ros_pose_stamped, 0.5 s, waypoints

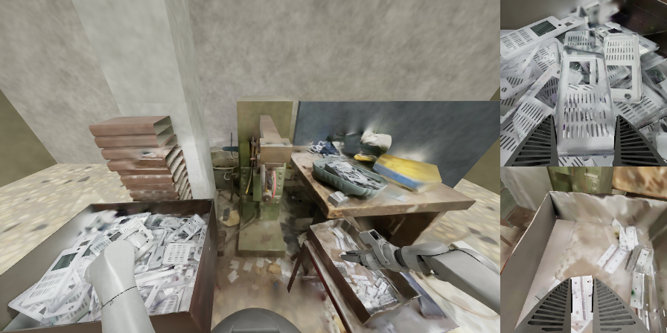R 421 -442 684, 48 22 -85, 38 -93 -3, 32. L 390 543 730, 29 53 -80, 90 -44 4, 95. Base. Camera 42 24 1405, 86 -1 -50, -1 -100 0
right_pose: {position: {x: 0.4210, y: -0.4417, z: 0.6836}, orientation: {x: -0.944, y: -0.181, z: -0.269, w: 0.065}}
right_gripper: {position: 0.0323}
left_pose: {position: {x: 0.3899, y: 0.5434, z: 0.7303}, orientation: {x: -0.801, y: -0.506, z: -0.279, w: 0.155}}
left_gripper: {position: 0.0951}
base: {forward: 0.0000, left: 0.0000, turn_left: 0.000}

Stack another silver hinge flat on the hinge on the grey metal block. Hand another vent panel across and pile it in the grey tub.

right_pose: {position: {x: 0.4156, y: -0.4400, z: 0.7373}, orientation: {x: -0.944, y: -0.182, z: -0.267, w: 0.066}}
right_gripper: {position: 0.0196}
left_pose: {position: {x: 0.4002, y: 0.5307, z: 0.7700}, orientation: {x: -0.823, y: -0.455, z: -0.312, w: 0.134}}
left_gripper: {position: 0.0773}
